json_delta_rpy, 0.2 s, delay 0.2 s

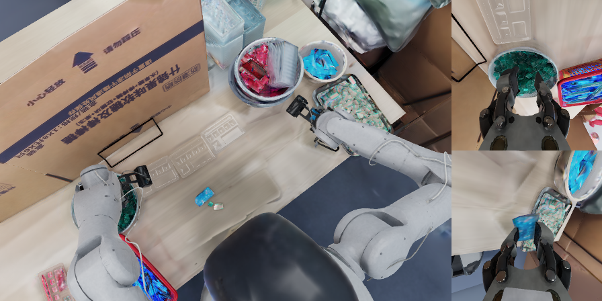R 338 -502 142, 34 -30 -89, 22 -90 39, 31. L 514 203 118, 1 0 -100, -98 22 -1, 30. Camera 191 10 1306, 20 -15 -97, -59 -80 0

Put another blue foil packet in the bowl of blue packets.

{"right": {"position": {"x": 11.6, "y": -17.6, "z": 0.8}, "rotation": {"roll": 2.4, "pitch": -3.9, "yaw": -7.2}, "grip": 0.17}, "left": {"position": {"x": -18.6, "y": -21.6, "z": -2.3}, "rotation": {"roll": 0.1, "pitch": 0.3, "yaw": -6.7}}}
